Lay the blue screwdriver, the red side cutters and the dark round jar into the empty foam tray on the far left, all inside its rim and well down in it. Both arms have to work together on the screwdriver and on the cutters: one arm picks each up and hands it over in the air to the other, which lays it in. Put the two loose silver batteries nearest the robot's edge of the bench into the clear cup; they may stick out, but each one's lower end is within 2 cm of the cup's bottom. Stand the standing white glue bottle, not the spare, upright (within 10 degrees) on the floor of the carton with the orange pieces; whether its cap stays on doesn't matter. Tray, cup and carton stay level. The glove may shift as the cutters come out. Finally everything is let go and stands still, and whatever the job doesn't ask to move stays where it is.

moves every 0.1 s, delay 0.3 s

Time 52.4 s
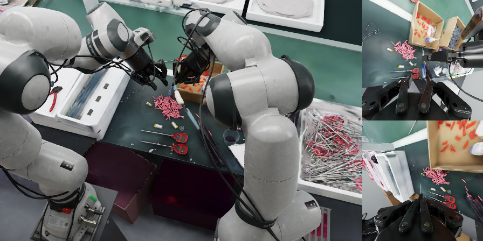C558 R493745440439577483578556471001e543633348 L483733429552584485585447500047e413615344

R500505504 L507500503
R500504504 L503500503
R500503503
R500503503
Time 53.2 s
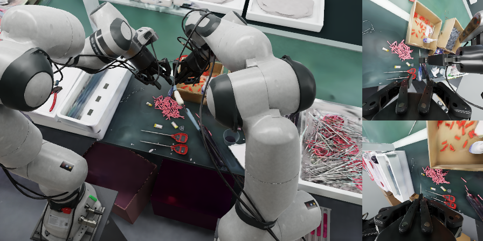C558 R493745440439578484578555471001e543633347 L487733430554582484584445502047e414615346

R500500503 L499499498
R500499503 L499499498
R500499502 L499499498
L499499498
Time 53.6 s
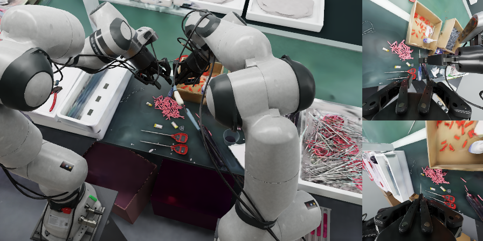C558 R494746440439578483578555471001e543633348 L487733430555582485584445502047e414615346

L499499498
L499499498
L499499498
L499499498
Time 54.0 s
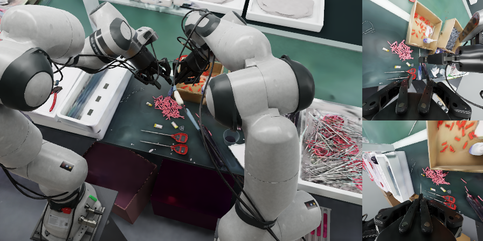C558 R493746440439578484578555471001e543633348 L487733430555582485584445502047e414615346

L504508497499499500500
L510518497498498500500
L514524496498498500500
L516529498
L516529499
L516528500
L512520501
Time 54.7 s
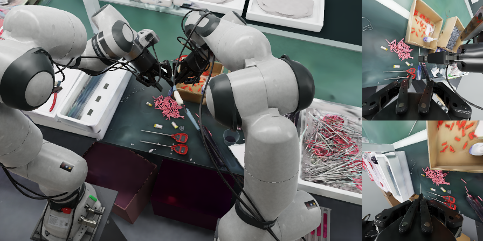C558 R493746440439578484578555471001e542633348 L489735429555582484584445504047e415615347

L508514503
L505509505
L504506506
L504505505
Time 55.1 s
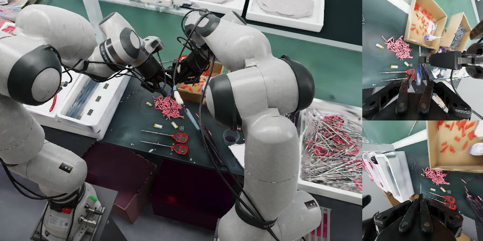C558 R493746440439578484578555471001e542633348 L492741427554582483584446506047e417616351

L504505505
L503505504
L502504503
L501502503
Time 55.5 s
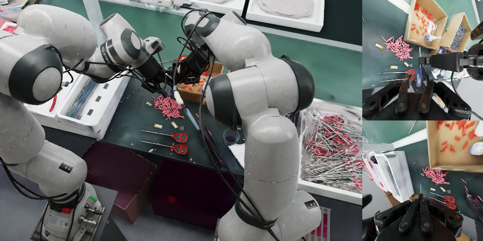C558 R493746440439578483578555471001e542633348 L492742428554582484584446506047e418616351

L501500503
L500499502
L499499502
hold
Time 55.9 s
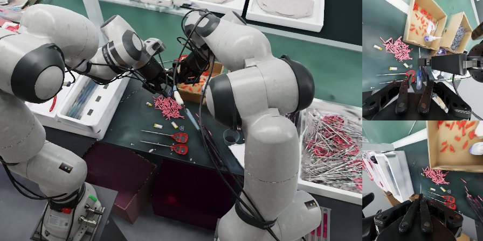C558 R493746440439578483578555471001e542633348 L493743428555582484584445505047e418617352

hold
hold
hold
hold
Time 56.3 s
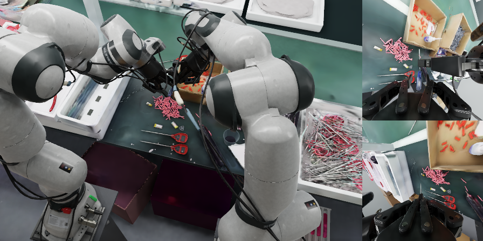C558 R493746440439578483578555471001e543633348 L493743429555582484583445505047e418617353

L500499498500500500460
L500499498500500500460
L500499499500500500460
L500499499500500500467
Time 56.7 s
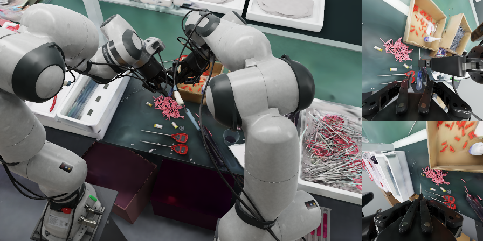C558 R494746440439578483578555471001e543633348 L493743429555582484583445505045e418617353

L499499499500500500477
L498500499500500500486
L498500499500500500486
L498500499500500500486
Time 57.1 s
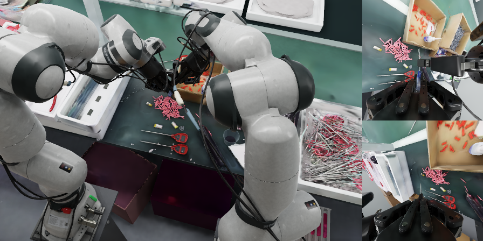C558 R494746440439578483578555471001e543633348 L493743429555582484583445505015e418617353

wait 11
R501500500500500500524
R501500500500500500524
R501500500500500500521
R501500500500500500512 L503498500
L505497500
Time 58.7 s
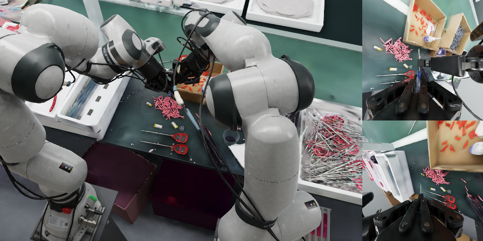C558 R493746440439578483578555471008e543633348 L493743429555582484583445505015e418617353

L505497500
L505498500
L504499500
L504500500
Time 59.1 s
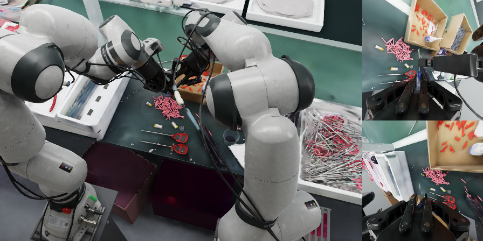C558 R494746440439578483578555471025e543633348 L492744429555582484583445505015e418617352

L503500500
L503500501
L502500501
R506493501 L502500502
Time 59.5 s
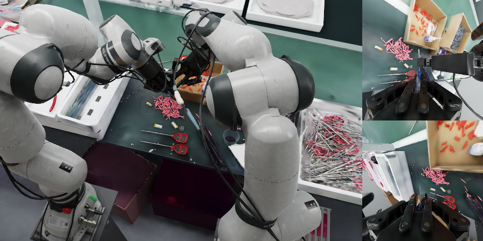C558 R494746440439578483578555471025e543633348 L492743428555582484583445504015e418616352

R512485503
R519476505 L486501506501500502490
R523469506 L471501510502501504490
R519471503501499500500 L445501517504502507490
R514477500501497499500 L423501522506504510490
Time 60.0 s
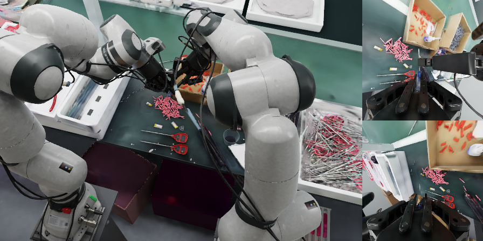C558 R495744441440578483579555472025e543633348 L493743428555582485583445504015e418616352

R504489495504488496500 L408499524508505512490
R497499492507480493500 L402498521508505512490
R489508490510473492500 L402498518508506512490
R483515489511470492500 L404498516508506512490
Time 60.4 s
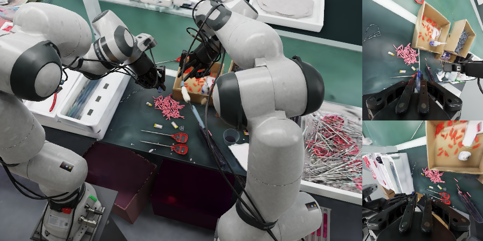C558 R502736442440578482580555475025e546631346 L480744435550586488587450501015e416616352

R479519489512469491500 L405499516508506512490
R478523490512468491500 L406499516508507513490
R479526493513468491500 L407499517507507513490
R479528495513469492500 L407499518508506513490
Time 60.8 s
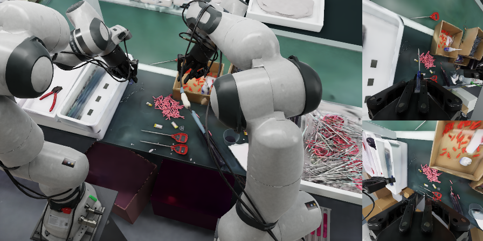C558 R501737437452584475587549500025e544631345 L452743444539592494592460494015e411615350

R479529495513469492500 L407499522508506513490
R479529494513468492500 L407499525509506513490
R479529493514468492500 L406500527509506513490
R478528491514468492500 L406502528509506514490
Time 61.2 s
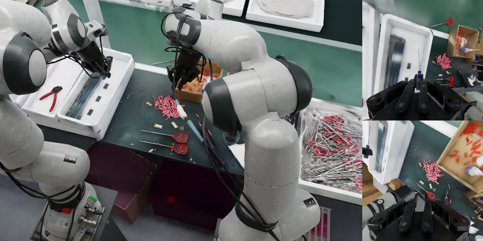C558 R496743432469591472586539533025e540631344 L425743449528596499595472487015e408615349

R479528490514468492500 L406504529508507514490
R479528489513468493500 L406505530508507514490
R480528489513468493500 L418515527507506513490
R481528489513467493500 L430524524506505511490
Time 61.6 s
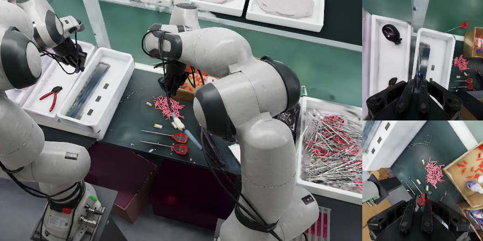C558 R491750429487596476573526563025e535632344 L398741456517598507597484481015e405616350

R482529490513467493500 L454538516503504508490
R483529489513467493500 L471548511501503506490
R482532488509476496500 L485550508500503504490
R481536487506484499500 L491549507
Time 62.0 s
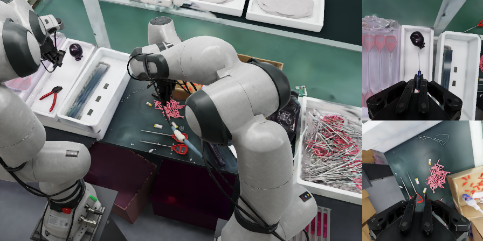C558 R486757426503599485550511586025e530632341 L375744462508599515597496476015e403617356

R482540488504491501500 L494541506
R484544490503495502500 L495534506
R485543492502497502500 L495523505
R486541493502498502500 L494516505
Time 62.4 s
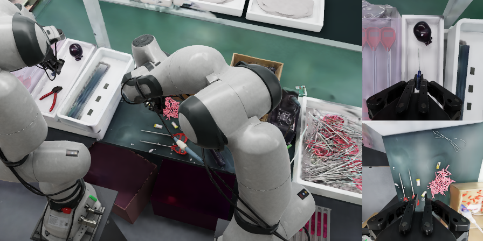C558 R482765422511599494531502595025e526633340 L371757463505599514597499474015e402620366

R487529496 L494509505
R489518498 L494505504
R490509500 L495503504
R490504501503500502500 L495503503
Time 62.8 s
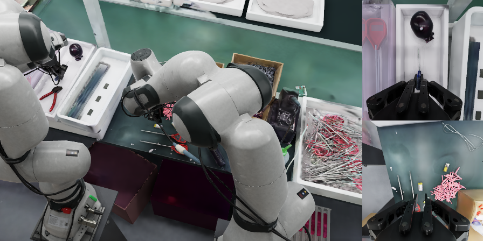C558 R480776419512599495528502596025e523636343 L371764464504599513597499474015e402623372

R490503501503500502500 L495503503
R491503500 L495503503
R493503499 L496503502
R496503498 L497503502
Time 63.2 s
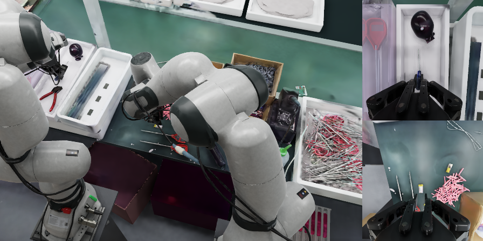C558 R480779419511599495527502596025e522638344 L371764464504599514597499474015e402623372

R499503499 L499502501
R500502500
hold
hold
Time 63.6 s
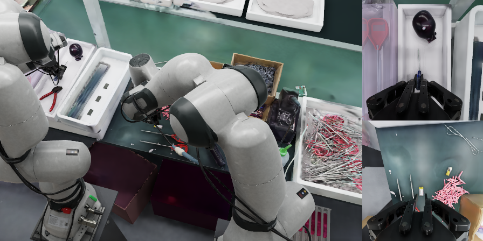C558 R478779418510599497527500596025e522638343 L370765464504599515596500473015e401624373

hold
hold
R500508500499501499500 L500500500500499500522
R500516499 L500500500500499500522
R500522500 L500500500500499500522
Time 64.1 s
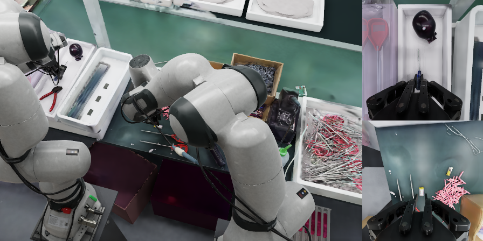C558 R478780418510599497527500596025e522638344 L370765465504599515596500473015e401624373

R499526501 L501500500500500500512
R498521502
R497515503
R496508504
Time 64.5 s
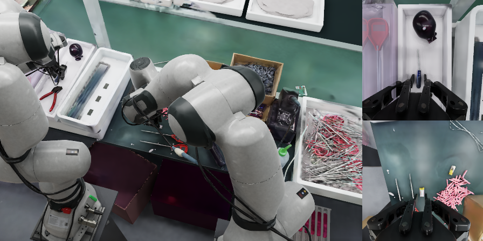C558 R478783417510599497528500596025e521639345 L370765465504599515596500473035e401624373

R496504505
R496501505
R496501505
R496501504
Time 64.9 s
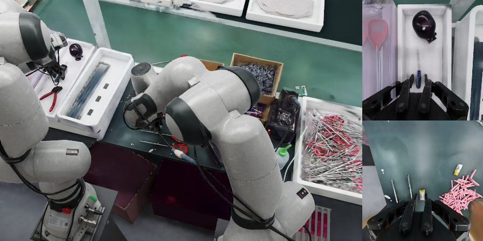C558 R479788417511599496528500596025e519642347 L370765465504599515596500473037e401624373

R496501504
R497501503
R498501502
hold
hold
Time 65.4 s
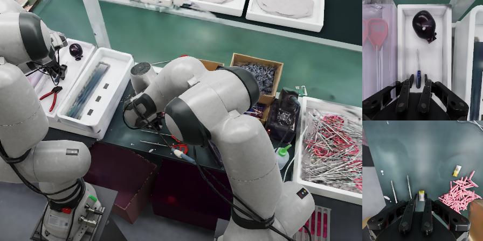C558 R478788418511599497528500596025e519642347 L370765465504599515596500473037e401624373

hold
R501501499
R501501499
R501501499499501500475
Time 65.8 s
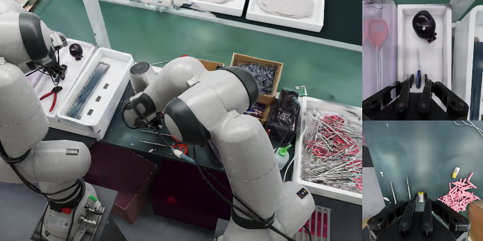C558 R477788418510599497528500596025e519643347 L370765465504599515596500473037e401624373

R501501499499501500475
R502501499500501500478
R502499499500500500486
R502499499500500500486
R502499499500500500486
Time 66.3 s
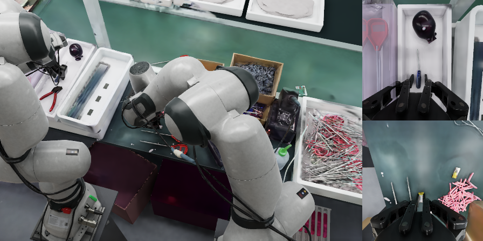C558 R477788418510599497528500596014e519643347 L370765465504599515596500473037e401624373

R502499499
R502499499
R502499499
R502499499
R502488499 L500491498
R503477499 L499482497
R506456498499505499490 L499467494
R509437496498510498490 L498455490
R520420493498516498490 L499448484
R530411490498520497490 L500445481497500500500
R552425485497522497490 L502446478495500500500
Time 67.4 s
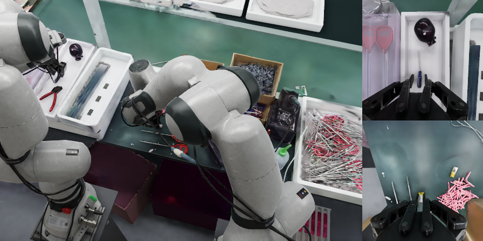C558 R477785419511599496531501595014e520641346 L370760466504599517596501473037e401622370

R569443479497522497490 L504449476493500501500
R583464473497522498490 L504457478493499502500
R589478468496522498490 L503464481493499502500
R589483466496521498490 L500478485494499502500
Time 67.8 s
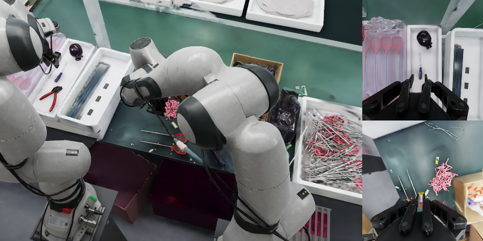C558 R486764420515599492548500588014e527632339 L370745464504599516596500473037e402618359

R587484465497521498490 L498489488495500502500
R584482466498521498490 L496497491496500502500
R583481467498520498490 L495500492496500502500
R578488466498520499490 L495501492496500502500
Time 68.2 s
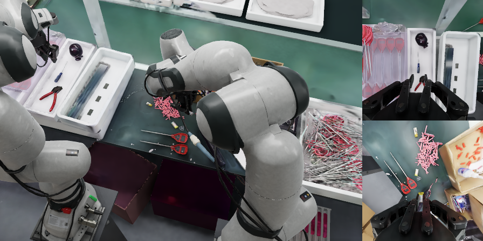C558 R512758416516597484567501575014e537626334 L372734461504599513596499474037e402616350

R573496466498520499490 L495501492496500502500
R555513467499514500490 L496500494497500502500
R539526468499508500490 L497499497
R519535473501503501490 L498499499
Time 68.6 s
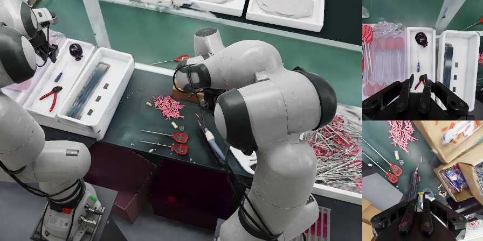C558 R538756412516596478581499559014e545622330 L372734460504599512596500473037e402616350

R508540478
R502530485
R501518490
R500507495
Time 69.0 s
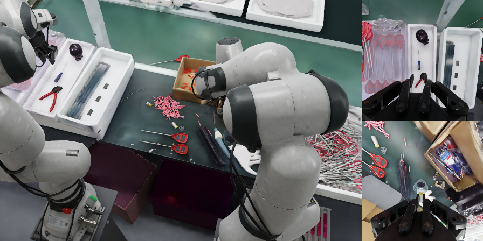C558 R552763405515596475586500550014e549621330 L371734459502599510596500474037e402616350

R499500497
R498498497502500502490
R498498497
R498498496
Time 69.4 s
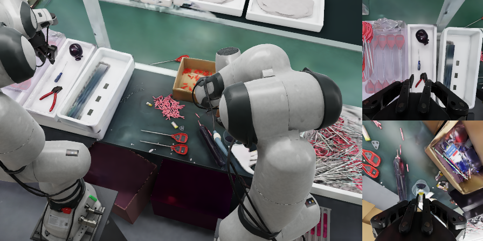C558 R553769402516595474586499551014e548623333 L371734459502600510596500473037e402616350

R499498495
R499497495
R499496496
R498497498
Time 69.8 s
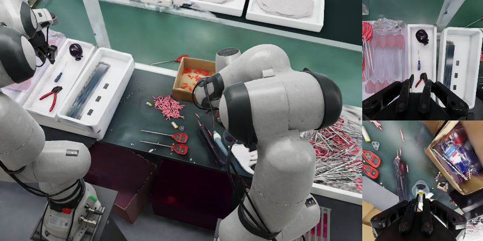C558 R552769402516596475586499551014e548623333 L371734459502600510596500473037e402616350

R498498499
R498500500
R498501500
R498502501
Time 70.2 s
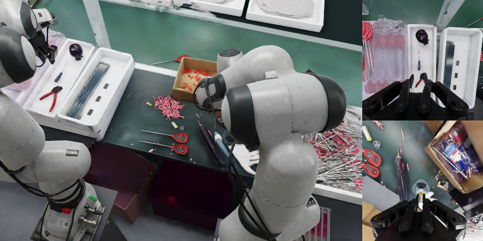C558 R553768401515596476586499550014e548622331 L371734459502600510596500473037e402616350

R499502501
hold
hold
hold
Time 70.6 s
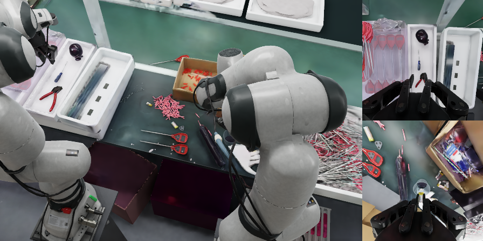C558 R552768401514596476586500551014e549622331 L371734459502600510596500473037e402616350

hold
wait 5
R500500502
R500499502
R500499503
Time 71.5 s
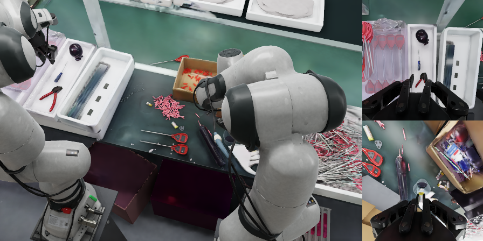C558 R552769401514596476586500551014e548622331 L371734459502600510596500473037e402616350

R500499502
hold
hold
hold
hold
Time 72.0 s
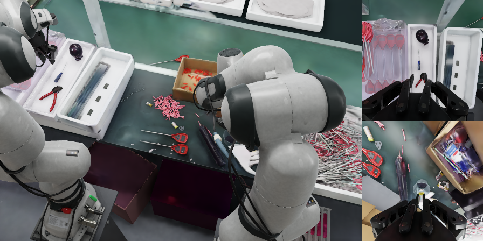C558 R552768401514596476586500551014e548622331 L371734459502600510596500473037e402616350

R499508500
R499516500
R499523501
R499527501
R499526501
R498524501
R497521502
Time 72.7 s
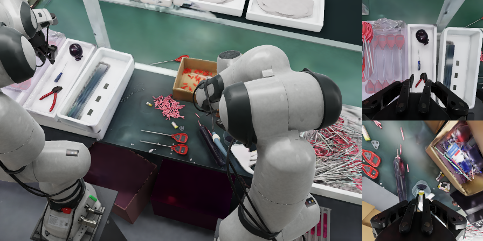C558 R552772401514596476586500551014e547623334 L371734459502600510596500473037e402616350

R496519502
R497513502
R497508502
R498503502
